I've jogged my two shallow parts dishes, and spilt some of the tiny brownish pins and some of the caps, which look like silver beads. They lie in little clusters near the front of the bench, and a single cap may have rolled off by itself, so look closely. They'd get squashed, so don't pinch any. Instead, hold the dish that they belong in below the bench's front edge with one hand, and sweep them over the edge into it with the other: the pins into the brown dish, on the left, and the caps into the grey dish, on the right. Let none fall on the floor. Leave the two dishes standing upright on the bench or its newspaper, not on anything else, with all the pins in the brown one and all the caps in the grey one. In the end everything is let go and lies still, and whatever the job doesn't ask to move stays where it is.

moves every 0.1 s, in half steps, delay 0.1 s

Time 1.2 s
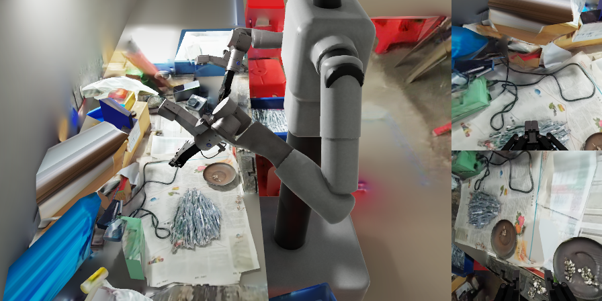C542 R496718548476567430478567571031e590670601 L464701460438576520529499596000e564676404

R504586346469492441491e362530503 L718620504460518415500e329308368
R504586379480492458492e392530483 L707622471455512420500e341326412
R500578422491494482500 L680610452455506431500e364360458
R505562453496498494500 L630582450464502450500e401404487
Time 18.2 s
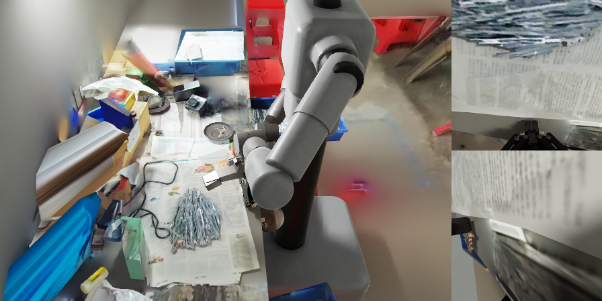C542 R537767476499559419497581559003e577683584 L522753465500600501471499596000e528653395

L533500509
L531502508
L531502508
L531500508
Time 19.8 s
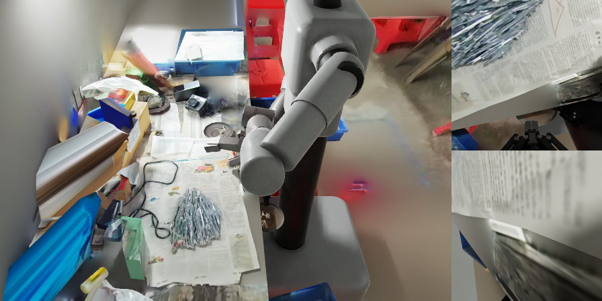C542 R537767476499559419497581559003e577683584 L519732465494600502522500597000e522638391

L496496499
Le495494503
hold
hold
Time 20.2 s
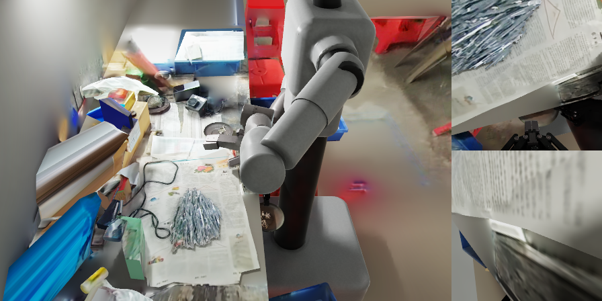C542 R537767476499559419497581559003e577683584 L518731465493600502525499597000e522636391

hold
hold
R517500499500488500498
R532500498501476498498
R535496501501472498498
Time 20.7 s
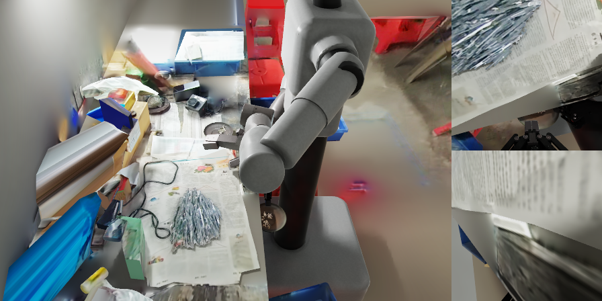C542 R540767476504559419494581559003e576683584 L518731465493600502525499597000e522636391

R531490502500472500498
R518460502500482500498
R504430499498494499498
R498410499497500497498
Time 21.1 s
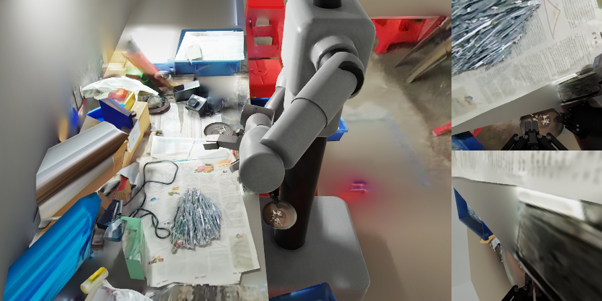C542 R545762476516559421486580558003e573683586 L518731465493600502525499597000e522636391

R501406503e542488514
R492414506497502497498e537490510
R485426506495504496498
R457460528498506499498
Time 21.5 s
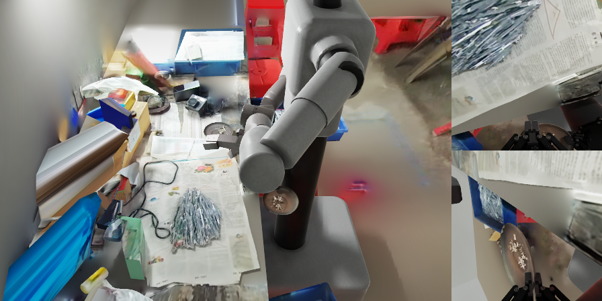C542 R544745476518558420488582556003e578681590 L518731465493600502525499597000e522636391

R430486546498506499498
R403502565500508500498
R386504570499510502498
R383504573499512502498
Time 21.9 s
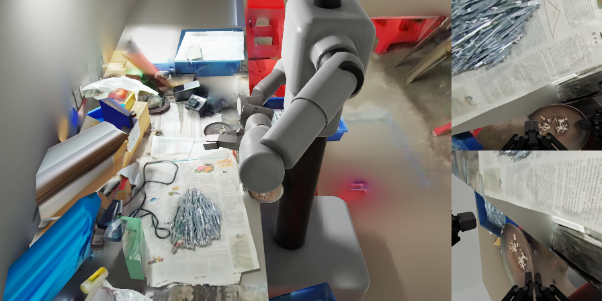C542 R530741485515556418491583555003e574679593 L518731465493600502525499597000e522636391

R385504574500512500498
R385502574500510500498e436484527
R383500573499510502498e430480528
R383502575501510503498
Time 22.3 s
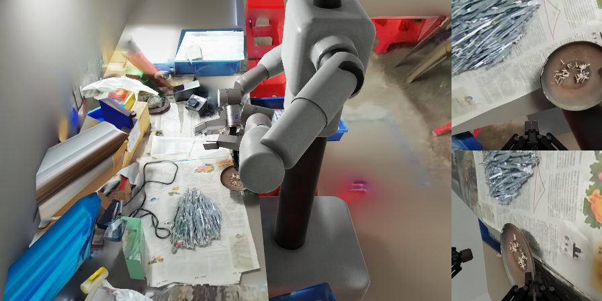C542 R508742499509555417496584555003e563678597 L518731465493600502525499597000e522636391

R385502574500510500498
R392500568500510500498
R399500564499510502498
R434518541499508502498e448482506
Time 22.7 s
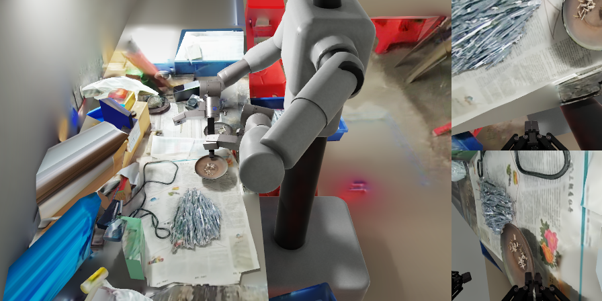C542 R487742513503554416499584554003e551675599 L518731465493600502525499597000e522636391

R464538526e456486500
R492538512
R494528504
R499510497498500499514
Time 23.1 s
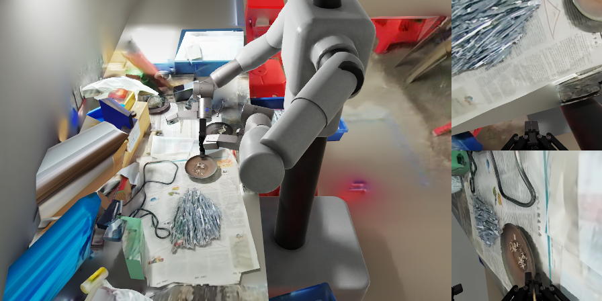C542 R480748517501554416500584554003e544673599 L518731465493600502525499597000e522636391

R499504502500500500507
R501498504500500500511
R501496503500500500506e492488512
R500498506500500500506e489486515
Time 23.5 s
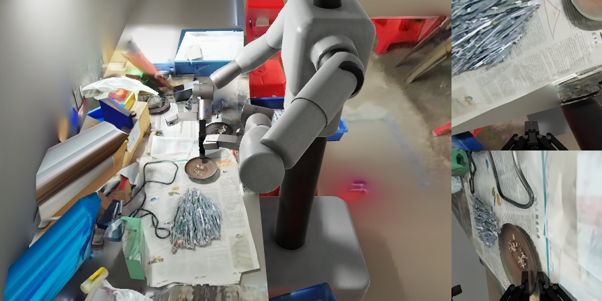C542 R480749517500554416500584554013e543673599 L518731465493600502525499597000e522636391

R500502513
R499500521
R501498528
R499498521
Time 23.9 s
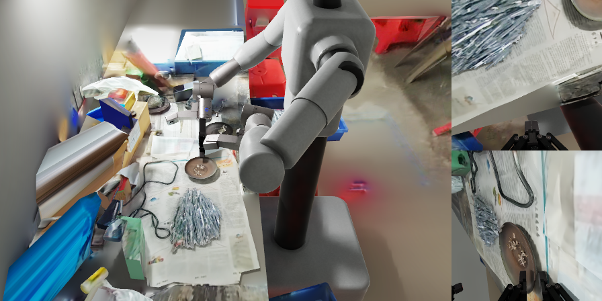C542 R480748519501554416500584554016e542671601 L518731465493600502525499597000e522636391

R501500509
hold
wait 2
R512478521510496501500
R525458540520492504500
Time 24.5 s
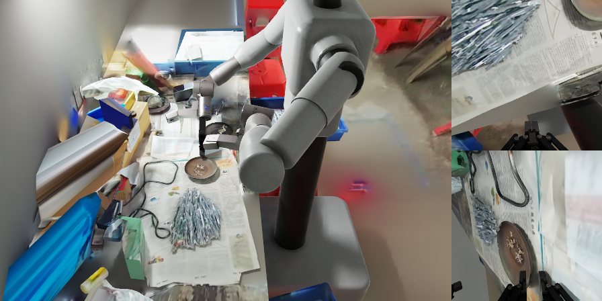C542 R481747522502557418500582557016e544668605 L518731465493600502525499597000e522636391

R533436561528490511500 L491502529511498497514
R543430573534488513500 L481502557523496495506e491498508
R545440576540484513496 L466504590535492495505e495508509
R546454572544482514500e516422560 L457506612544490493500
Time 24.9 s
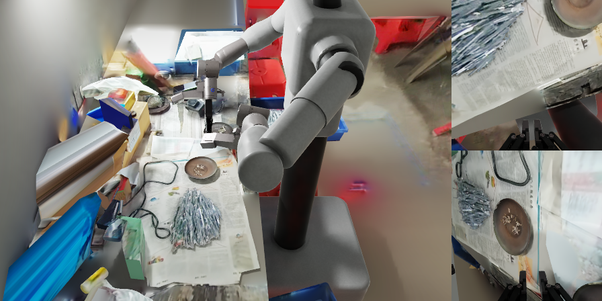C542 R487736534502573431490569572016e550660615 L516731474496599515523487596005e521636392

R545460569544482514494e510420554 L455508618549488491506
R545462576546480515500 L455510618549488491505
R541462573546480515495 L458512617547488490508e509562524
R544462571546482515500 L459512619548488488505e513572532
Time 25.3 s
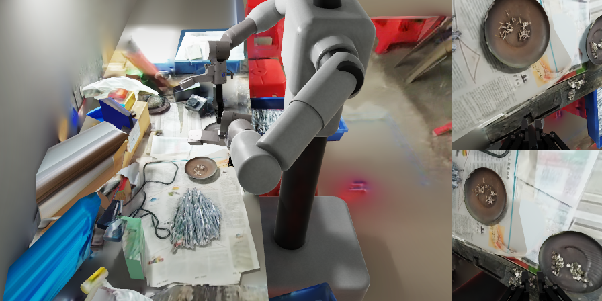C542 R495729549501591459474540588009e554646625 L507732499499587549514452587010e520642395

R543464569544482514500 L459520619548486488507
R543464567542482514500 L458526617545488490500
R534472551532486511495 L464544610534492492500
R526480536523490506495 L464558604523494495500e505578588
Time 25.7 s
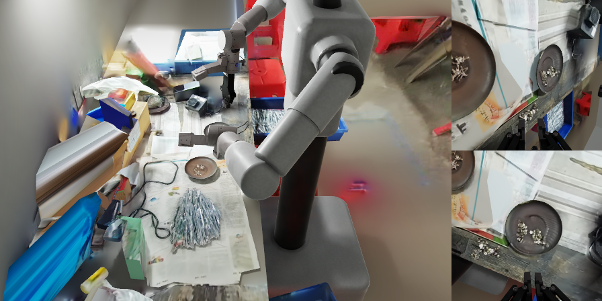C542 R503722564494599489461508592003e557636629 L499735525500566575504425566017e521656405

R515492518512496502500 L476552580516496495500e510566577
R506496502 L483540560513494494500
L489524526505496497500
Re495490503 L498508508
